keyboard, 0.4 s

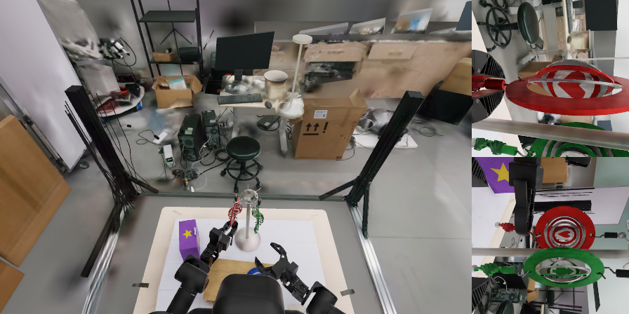R 109 1087 490, -64 0 77, 77 0 64, 94. L -15 1100 623, 51 18 84, 85 0 -52, 13. Camera 1256, 0 71 71, 100 1 0

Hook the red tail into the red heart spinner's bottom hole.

L> d4 f1 s1 k1 q1 l3 x13
